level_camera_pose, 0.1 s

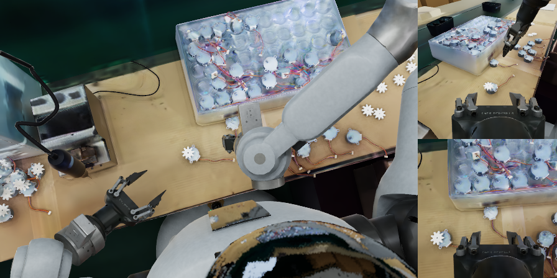R 77 928 191, -5 95 30, 99 0 16, 50. L -127 883 74, 58 57 58, 70 0 -71, 64. Camera 1014, 0 98 20, 100 0 0
R519732298495595530599500516050 L468721268558557558570500429064

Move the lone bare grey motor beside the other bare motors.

R518736302496595530599500515050 L468721268558557558570500429063
